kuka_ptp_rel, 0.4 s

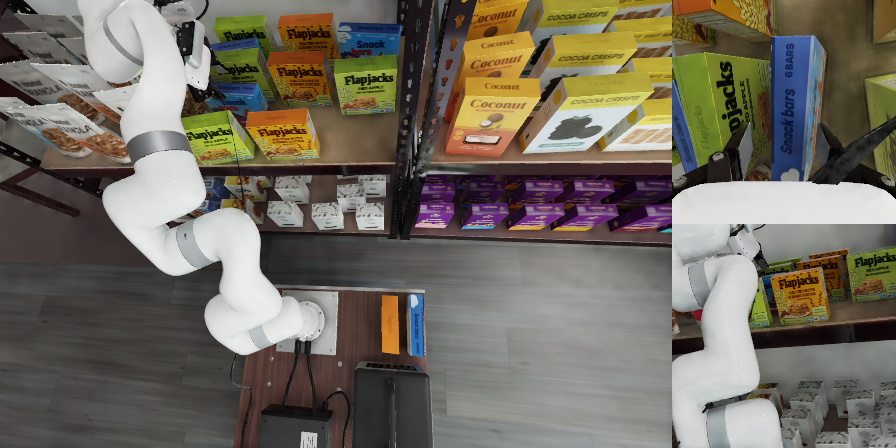R joints 23 21 -128 -17 95 118, 569 160 799, 30 -17 -94, -94 11 -32, 60. Camera 0 -250 1346, 32 16 -93, 5 -99 -15

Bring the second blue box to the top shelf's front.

PTP_REL {A1 -0.24, A2 -2.91, A3 7.08, A4 0.04, A5 -4.07, A6 0.94}
GRIP(57.8)
